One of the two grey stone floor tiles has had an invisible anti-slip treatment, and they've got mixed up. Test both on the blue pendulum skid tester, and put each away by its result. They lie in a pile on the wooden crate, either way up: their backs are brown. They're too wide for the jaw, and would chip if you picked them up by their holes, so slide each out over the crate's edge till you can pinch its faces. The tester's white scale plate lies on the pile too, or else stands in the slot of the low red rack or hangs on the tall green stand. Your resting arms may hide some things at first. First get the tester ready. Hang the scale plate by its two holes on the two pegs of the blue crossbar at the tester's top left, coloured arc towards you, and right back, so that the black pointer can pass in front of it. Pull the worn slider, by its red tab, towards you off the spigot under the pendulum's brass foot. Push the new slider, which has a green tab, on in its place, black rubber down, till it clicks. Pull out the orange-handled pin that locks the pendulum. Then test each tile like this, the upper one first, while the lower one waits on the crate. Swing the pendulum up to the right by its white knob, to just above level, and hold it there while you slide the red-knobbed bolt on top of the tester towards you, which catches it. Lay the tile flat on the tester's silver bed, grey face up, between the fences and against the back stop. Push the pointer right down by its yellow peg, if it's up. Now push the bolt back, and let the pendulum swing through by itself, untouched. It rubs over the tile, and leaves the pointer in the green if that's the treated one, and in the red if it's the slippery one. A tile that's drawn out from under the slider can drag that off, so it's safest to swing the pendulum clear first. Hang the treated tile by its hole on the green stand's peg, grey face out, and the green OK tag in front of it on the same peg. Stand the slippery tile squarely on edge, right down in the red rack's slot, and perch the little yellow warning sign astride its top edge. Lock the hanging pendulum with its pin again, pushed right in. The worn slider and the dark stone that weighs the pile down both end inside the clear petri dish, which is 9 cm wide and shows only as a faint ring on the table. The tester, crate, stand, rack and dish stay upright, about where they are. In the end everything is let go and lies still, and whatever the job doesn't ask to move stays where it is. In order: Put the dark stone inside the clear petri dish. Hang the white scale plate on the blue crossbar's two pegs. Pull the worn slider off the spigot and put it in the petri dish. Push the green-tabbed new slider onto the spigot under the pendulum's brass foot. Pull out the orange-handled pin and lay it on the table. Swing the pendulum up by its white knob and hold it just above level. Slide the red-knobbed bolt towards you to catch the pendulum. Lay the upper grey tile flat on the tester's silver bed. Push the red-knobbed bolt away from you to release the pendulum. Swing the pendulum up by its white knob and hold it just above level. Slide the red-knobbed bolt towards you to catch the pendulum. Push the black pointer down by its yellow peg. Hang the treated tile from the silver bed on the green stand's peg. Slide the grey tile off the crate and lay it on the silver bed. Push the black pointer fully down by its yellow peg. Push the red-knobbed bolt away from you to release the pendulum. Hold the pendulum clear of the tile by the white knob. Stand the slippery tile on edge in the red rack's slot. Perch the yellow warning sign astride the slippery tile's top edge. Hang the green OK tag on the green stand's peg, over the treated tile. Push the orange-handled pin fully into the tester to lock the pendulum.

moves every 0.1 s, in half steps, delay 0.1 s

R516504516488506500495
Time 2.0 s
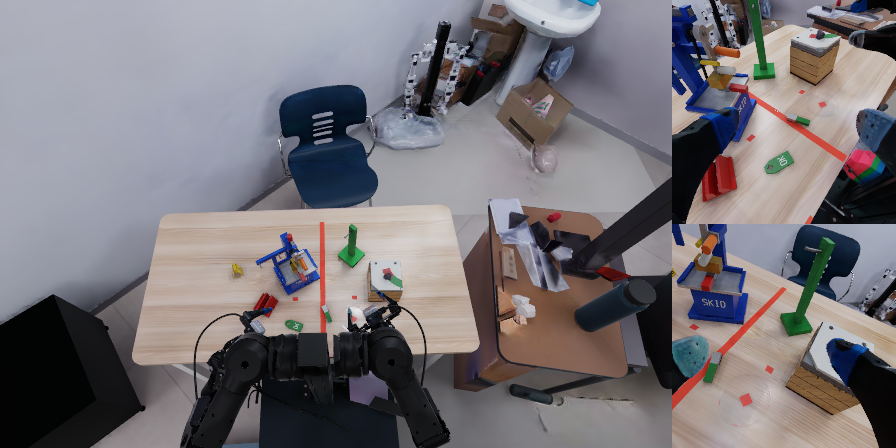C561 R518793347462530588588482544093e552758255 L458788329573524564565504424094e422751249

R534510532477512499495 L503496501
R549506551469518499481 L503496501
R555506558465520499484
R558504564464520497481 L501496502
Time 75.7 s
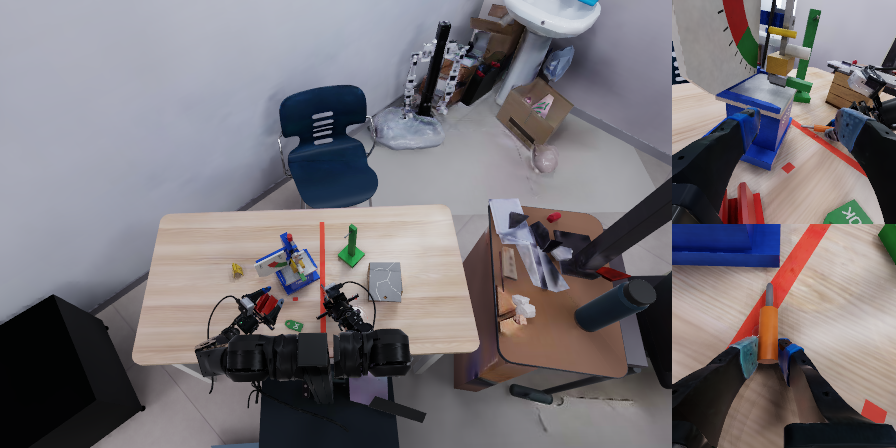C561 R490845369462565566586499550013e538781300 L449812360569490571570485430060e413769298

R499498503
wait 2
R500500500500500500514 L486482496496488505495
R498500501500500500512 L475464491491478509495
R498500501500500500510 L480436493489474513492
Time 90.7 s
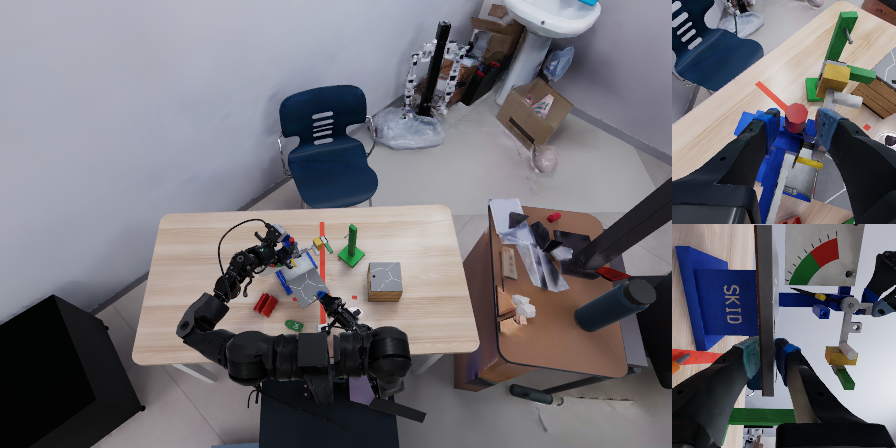C561 R481815361429501570499400501009e531782285 L464778391561550562571501430028e406755312

hold
R495508512503504501492
R491516525503506501492
R482514538
R473506542e498504554
R471504546e501500559
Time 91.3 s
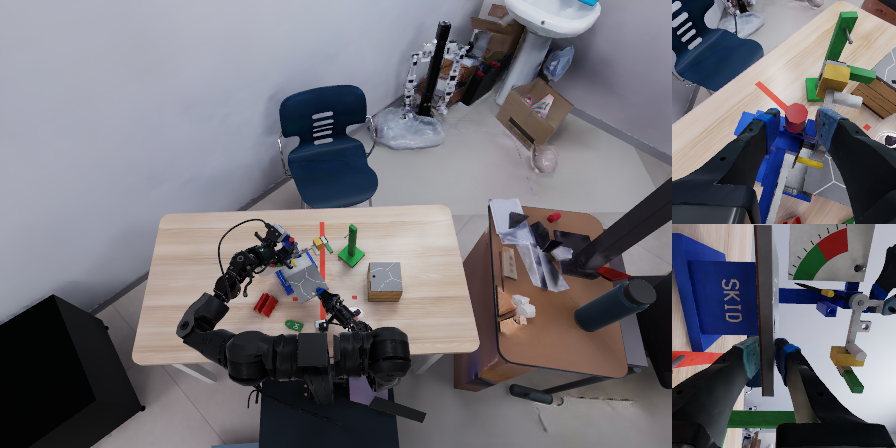C561 R479817368432499573501400499009e529783291 L464778391561550562571501430028e406755312

R467506544
R476508539
R479502537
R483500530e497494543
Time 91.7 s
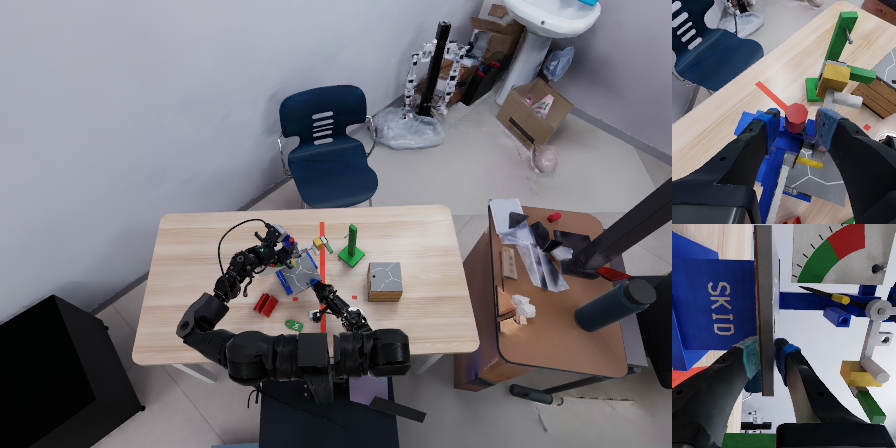C561 R473818375430500571499400499009e527782301 L464778391561550562571501430028e406755312

R487502526e502492540
R492502514
R500506504
R504506503
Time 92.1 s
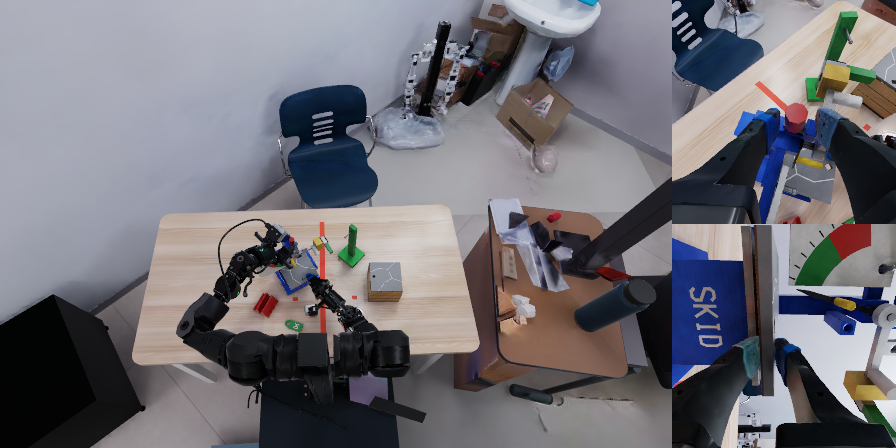C561 R471817378430499571500400498009e526781306 L464778391561550562571501430028e406755312

R505504504
R505504504
R502504503
R502502503
R502502503
R502502503
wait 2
R504500500499502498492
R509502500499504498492
R509506500
R506508499
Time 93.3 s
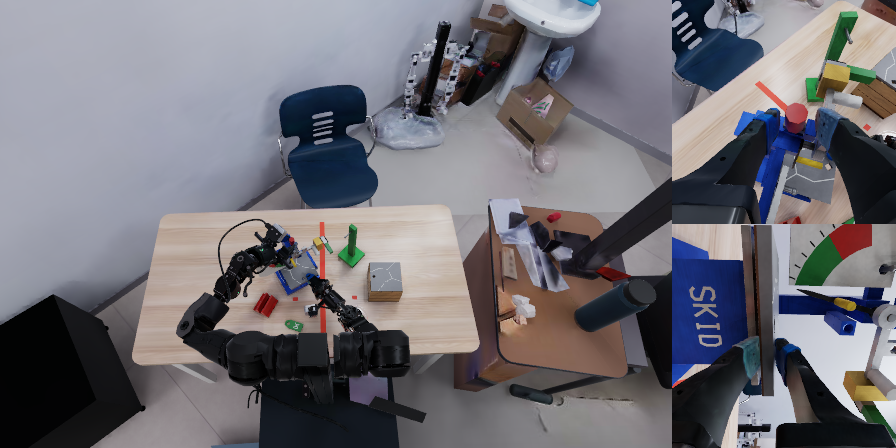C561 R471817378430500572499400499009e527781306 L464778391561550562571501430028e406755312

R506512499e510496513
R502508499e507498512
R504504500
hold
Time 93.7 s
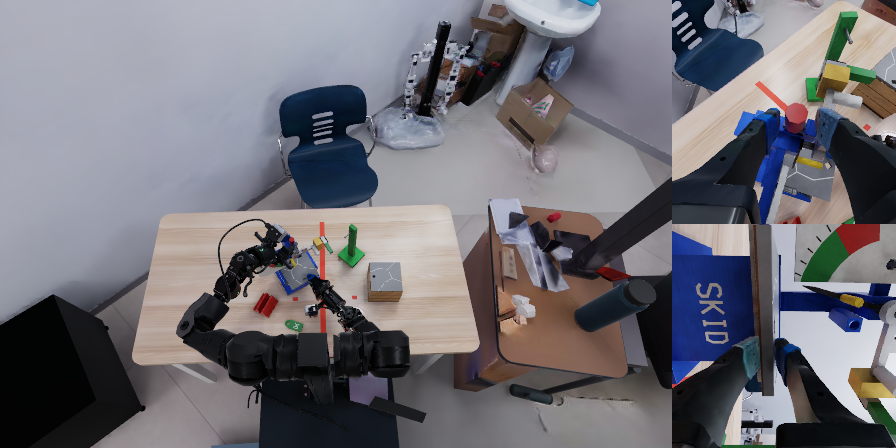C561 R472818379431500572499400499009e527781307 L464778391561550562571501430028e406755312

R503504496
R503504496
R503506496
R503506496
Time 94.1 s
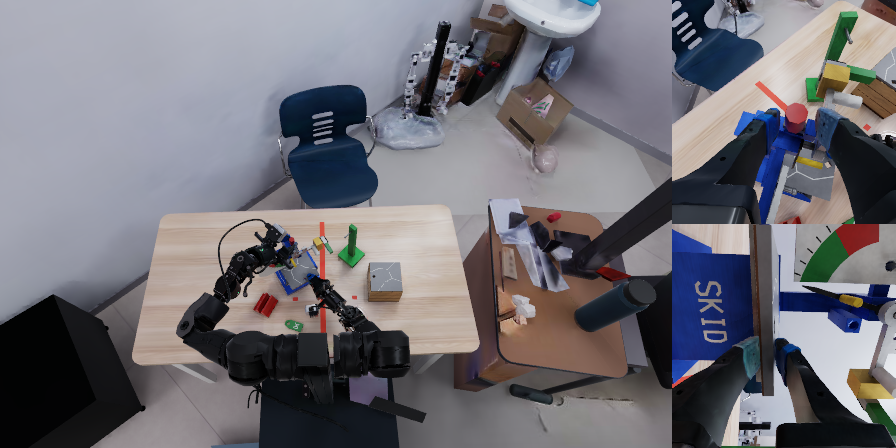C561 R472818379431500572499400498009e527781307 L464778391561550562571501430028e406755312

R503504498
hold
hold
hold
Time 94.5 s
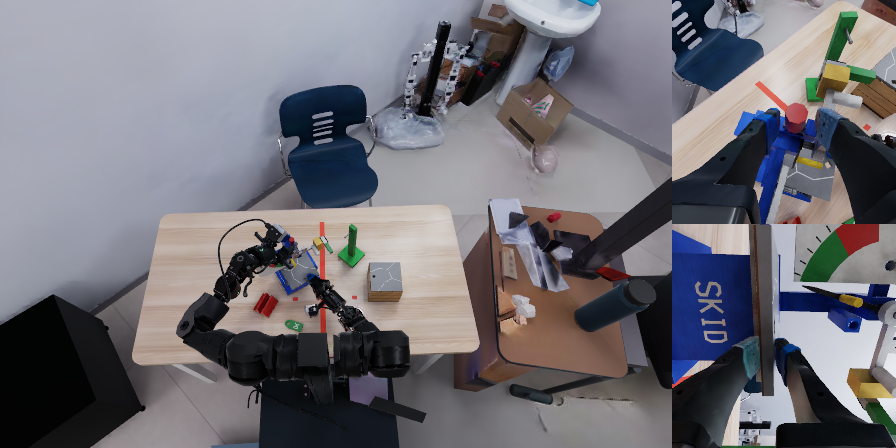C561 R472818379431499572499400499009e527781307 L464778391561550562571501430028e406755312

hold
hold
hold
R499502503
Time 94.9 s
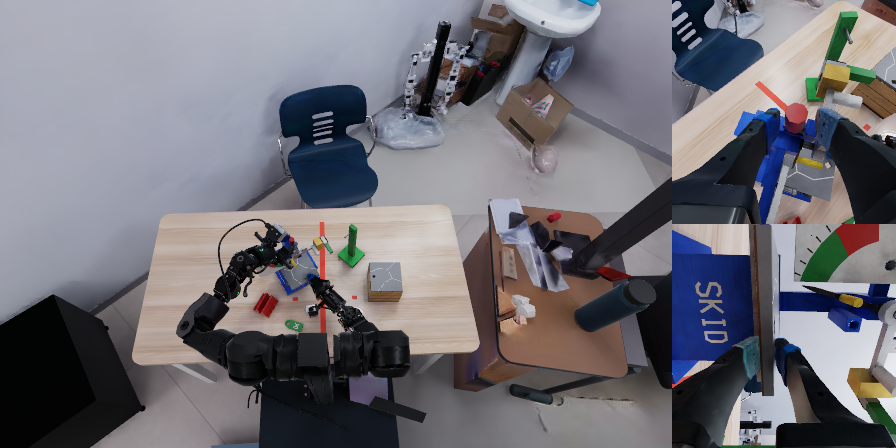C561 R472818378431499572500400499009e526781306 L464778391561550562571501430028e406755312

R498502505
R498502505
R497502504
hold
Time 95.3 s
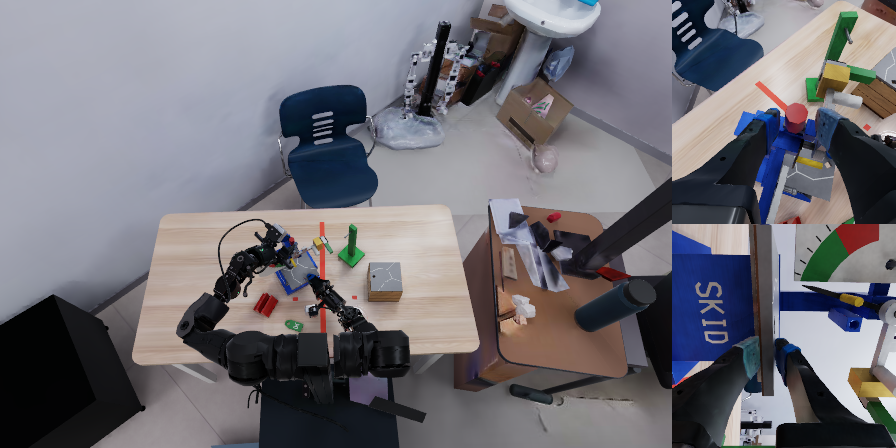C561 R472818379431499572500400499009e525781306 L464778391561550562571501430028e406755312

hold
R501504502
R501504502
R501504502
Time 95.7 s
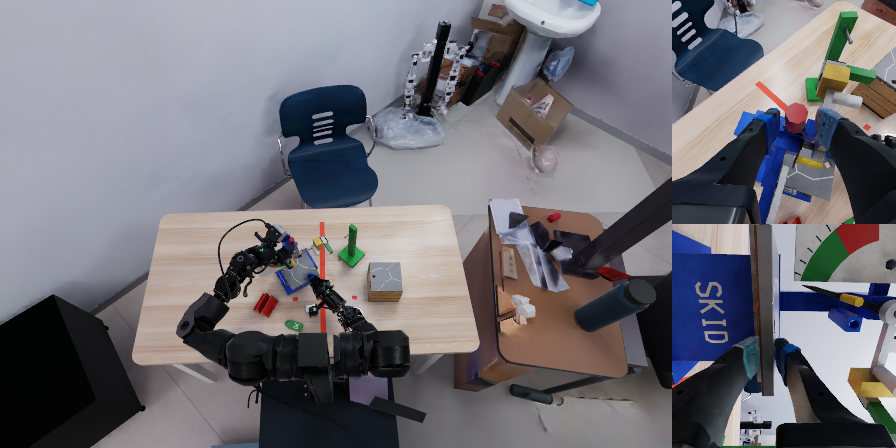C561 R472818379431499572500400499009e525781306 L464778391561550562571501430028e406755312

hold
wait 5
R501506502499500498520 L498500501497500499500
R501510502499500498520 L495500503
R498508501499500498517 L497502502496500497484
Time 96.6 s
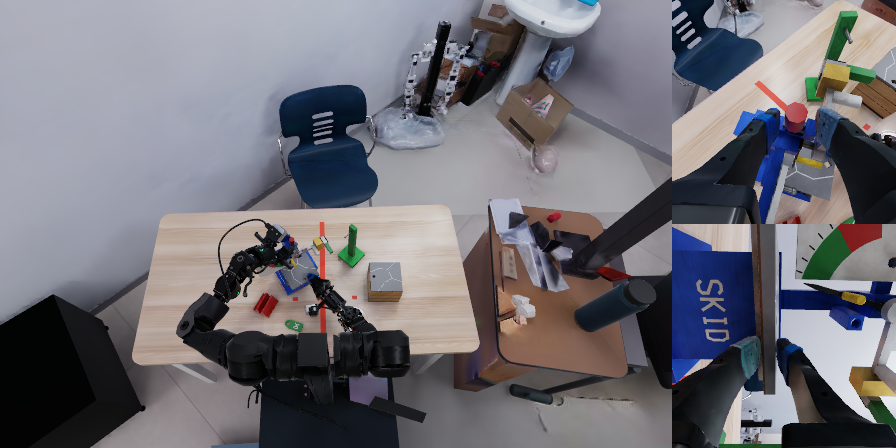C561 R474820380433501575499400500027e524781306 L464778391561550561571500429025e406755312

R489498497 L498500501497500499484
R485494494504494503500 L501498502500500500491
R488496495503494501500
R487496493503494501500
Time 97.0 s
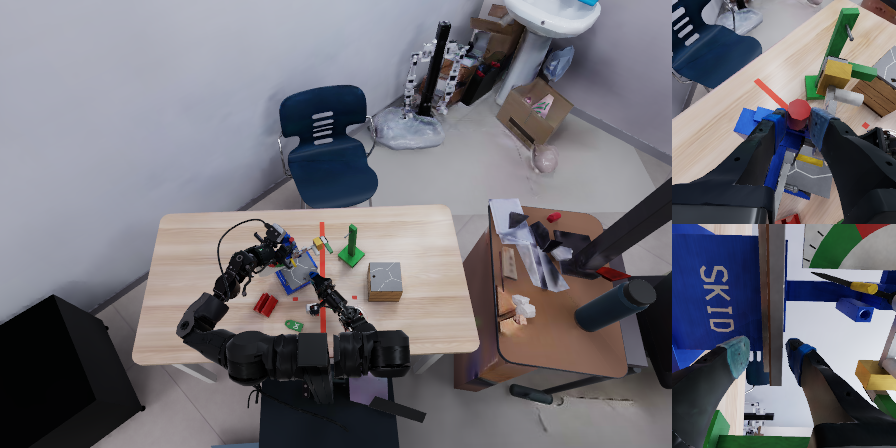C561 R473820380433501574498400500028e524781306 L464778391561551561571499430017e406755312

R493498495
R505500484e518502492 L498498501500500500506
R517500472e532504480
R523506455
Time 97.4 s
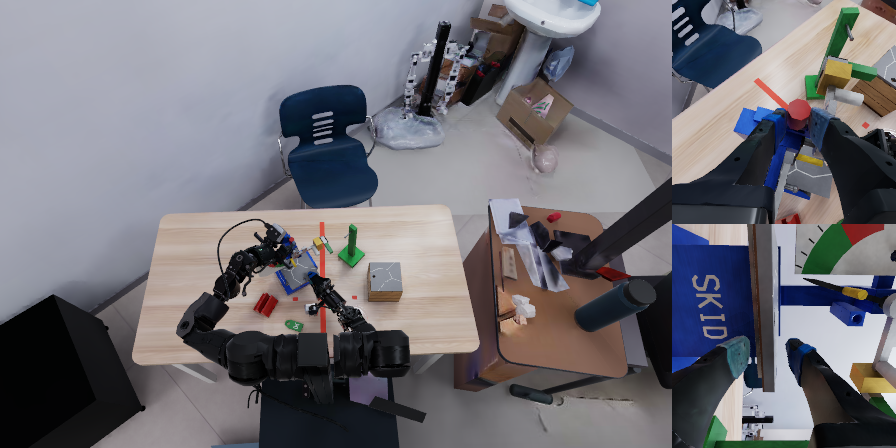C561 R474819377432499574500400499028e527782303 L464778391561551561571499429017e406755312

R531506453
R528502457
R527502462e544498476
R517502477e532496491
